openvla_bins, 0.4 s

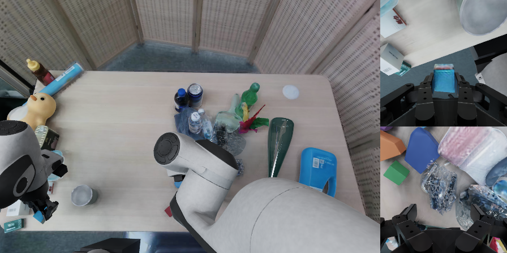R 79 129 752, 39 26 88, -18 -92 35, 85. L -442 255 670, -18 77 61, 92 35 -18, 30. Camera 854, 2 -36 -93

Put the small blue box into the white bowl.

128 128 128 128 128 128 254 159 111 127 50 95 97 0
